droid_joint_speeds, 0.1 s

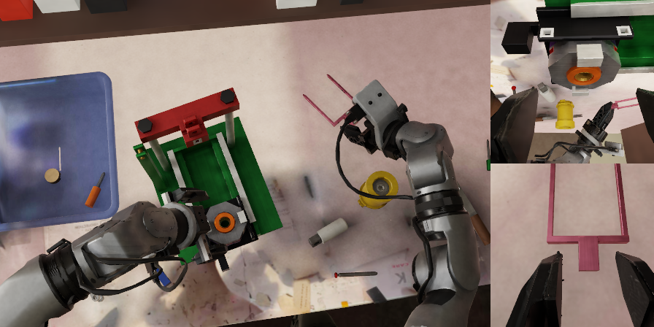R joints -59 -43 26 40 24 39 43, 417 -195 11, 54 40 -74, 59 -81 0, 40. L joints -102 74 -77 -28 96 -59 22, 248 56 96, 15 -48 -87, 97 26 3, 74. Camera 107 22 899, 27 -3 -96, -9 -100 0

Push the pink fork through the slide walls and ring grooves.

[0.06, -0.04, -0.05, -0.05, 0.05, 0.02, -0.01, 0.50, 0.00, 0.00, 0.00, 0.00, 0.00, 0.00, 0.00, 0.07]
